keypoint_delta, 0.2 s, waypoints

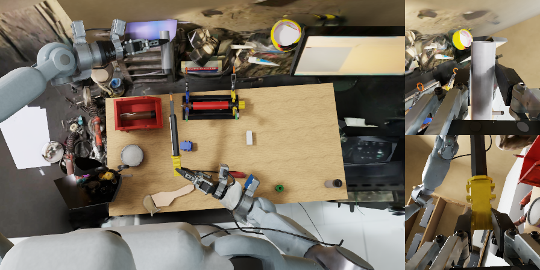R -69 1150 76, -88 -18 45, -2 94 34, 23. L -110 1015 433, 88 33 33, 43 -85 -30, 28. Camera 1460, 0 99 16, 100 0 0

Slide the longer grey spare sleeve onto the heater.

R500500500499521508500478492 L506512481497503503504492498
